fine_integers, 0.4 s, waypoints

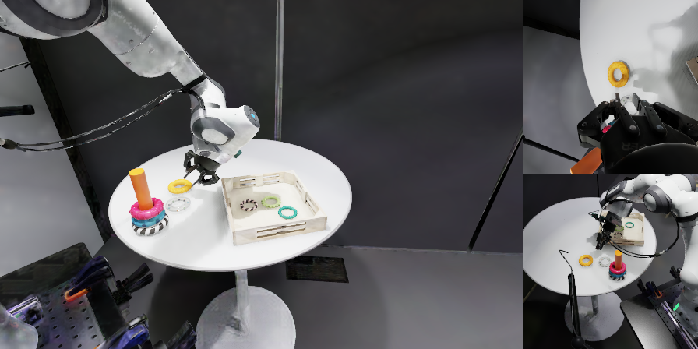R 540 249 79, -29 63 -72, 35 -63 -70, 35. Camera 183 -488 530, 60 64 -49, 72 -69 -1
54014,24882,7939,-23091,-5691,1847,3484

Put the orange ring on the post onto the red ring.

55413,28066,4524,-23362,-4005,1648,3525
